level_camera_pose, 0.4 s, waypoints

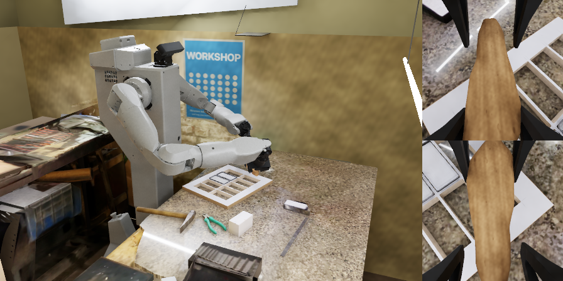R 215 757 1648, -9 79 61, 99 -1 16, 54. L 201 764 1735, 11 65 -75, -99 -1 -15, 48. Base. Head -6 50. Camera 873, 0 34 94, 100 0 0
R554689662491579561599499516054 L550691684511565425401499485048 B500500500 E500500

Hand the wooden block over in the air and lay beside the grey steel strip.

R554690662491579561599499516014 L550691684511565425401499485023
